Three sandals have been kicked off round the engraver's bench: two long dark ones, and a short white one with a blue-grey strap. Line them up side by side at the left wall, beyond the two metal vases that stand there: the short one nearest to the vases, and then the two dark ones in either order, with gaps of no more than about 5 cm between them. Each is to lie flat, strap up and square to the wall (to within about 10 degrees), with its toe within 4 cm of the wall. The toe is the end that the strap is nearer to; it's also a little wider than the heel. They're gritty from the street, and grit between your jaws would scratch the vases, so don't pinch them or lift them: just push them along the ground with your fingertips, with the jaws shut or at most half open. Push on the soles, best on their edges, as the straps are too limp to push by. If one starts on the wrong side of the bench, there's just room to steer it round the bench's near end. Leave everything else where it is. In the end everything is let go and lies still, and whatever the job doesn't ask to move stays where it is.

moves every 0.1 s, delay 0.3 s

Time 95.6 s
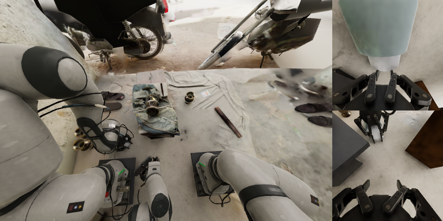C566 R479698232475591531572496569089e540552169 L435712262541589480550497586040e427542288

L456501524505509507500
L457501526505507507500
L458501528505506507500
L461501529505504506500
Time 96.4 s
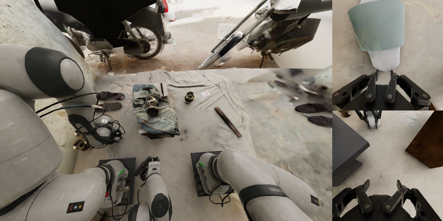C566 R479698232475591531572496569089e540552169 L411713275526595484563496577040e424542288

L483501511501499503500
L484501511501498504500
L484501511501498503500
L487500509500498503500
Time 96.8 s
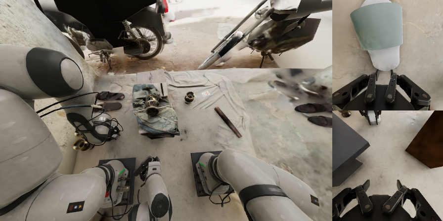C566 R479698232475591531572496569089e540552169 L406713280523596487563495577040e424542288

L488500508500497503500
L488500508500497503500
L488500509500496503500
L488500509500496503500
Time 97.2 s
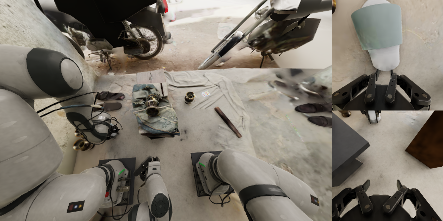C566 R479698232475591531572496569089e540552169 L404714283521597489563495578040e423542288

L490500507500497502500
L491500504500497502500
L493500502
L493500502
